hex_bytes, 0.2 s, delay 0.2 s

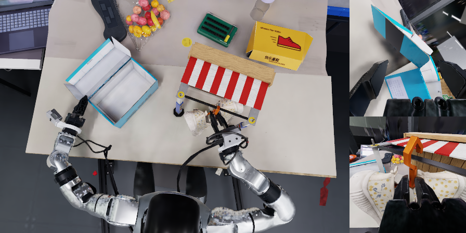R 129 707 148, -34 11 93, 94 -1 34, 10. L -333 828 218, 22 20 95, 54 -84 5, 83. Camera 919, 1 98 19, 100 -1 0

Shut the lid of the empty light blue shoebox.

7D581A812800800800FFF81280A8867FA806801000
